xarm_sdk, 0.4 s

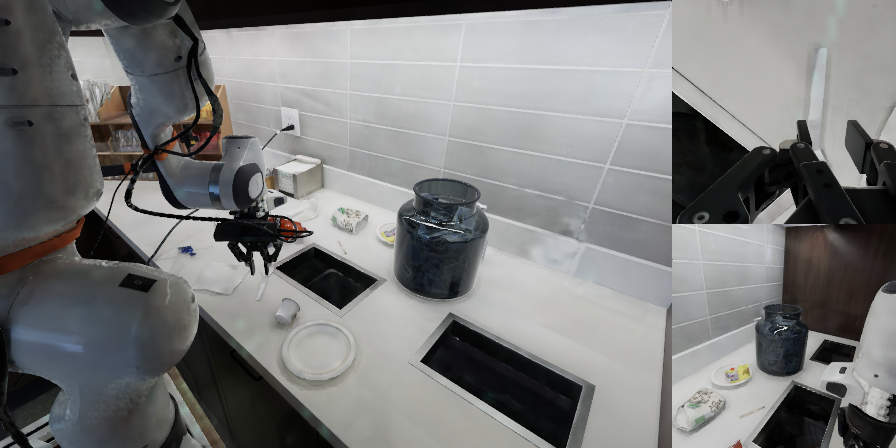R 358 277 53, 0 0 -100, -71 70 0, 33. Camera 25 -359 570, 60 63 -49, 72 -70 -1
arm.set_servo_cartesian([358.0, 277.0, 53.5, 179.9, -0.2, -134.8])
arm.set_gripper_position(316)

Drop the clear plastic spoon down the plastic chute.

arm.set_servo_cartesian([363.3, 281.0, 49.4, 179.9, -0.2, -135.9])
arm.set_gripper_position(314)
